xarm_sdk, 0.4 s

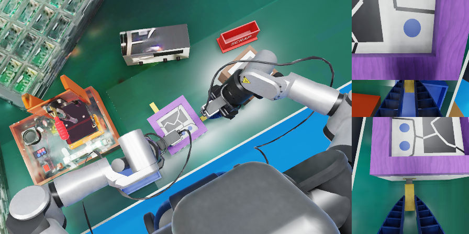R 275 -188 56, -5 49 -87, 99 10 0, 17. L 251 50 55, 3 -10 -99, -99 -12 -1, 16. Camera 179 2 1071, 14 -8 -99, -49 -87 0
right.set_servo_cartesian([275.1, -188.3, 55.6, -179.8, -29.6, 95.7])
right.set_gripper_position(138)
left.set_servo_cartesian([251.3, 49.9, 55.3, -179.2, -5.9, -82.9])
left.set_gripper_position(135)

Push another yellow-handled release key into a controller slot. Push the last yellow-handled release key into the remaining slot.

right.set_servo_cartesian([274.3, -177.9, 55.5, -179.8, -29.9, 95.9])
right.set_gripper_position(0)
left.set_servo_cartesian([252.1, 41.8, 55.7, -179.3, -6.0, -82.8])
left.set_gripper_position(0)
